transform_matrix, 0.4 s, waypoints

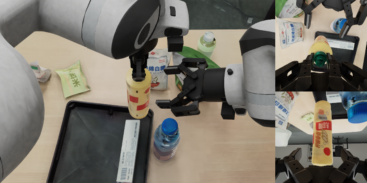R 463 -61 267, 22 86 -46, -97 25 0, 85. L 475 -1 327, 1 0 -100, -100 0 -1, 26. Camera 104 2 905, 48 0 -88, 0 -100 0
right matrix: -0.111 -0.968 0.225 0.463 -0.441 0.251 0.862 -0.061 -0.890 -0.004 -0.455 0.267; gripper: 0.085
left matrix: 0.003 -1.000 0.012 0.475 -1.000 -0.003 -0.002 -0.001 0.002 -0.012 -1.000 0.327; gripper: 0.026

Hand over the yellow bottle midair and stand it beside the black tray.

right matrix: -0.106 -0.970 0.218 0.463 -0.446 0.243 0.862 -0.061 -0.889 -0.006 -0.458 0.267
left matrix: 0.006 -1.000 0.007 0.477 -1.000 -0.006 -0.008 -0.001 0.008 -0.007 -1.000 0.324; gripper: 0.000
